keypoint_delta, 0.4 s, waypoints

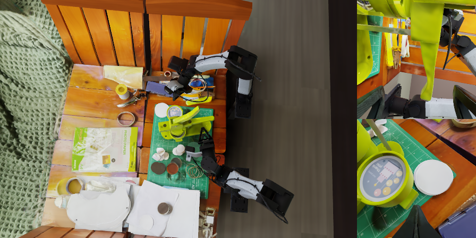R -16 1462 435, -40 65 -64, -74 18 65, 0. L 117 1384 245, -17 21 96, -14 -97 19, 79. Camera 1531, 0 98 22, 100 0 0

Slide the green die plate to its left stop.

R496499501502491491501491489 L500497504500490497492484507
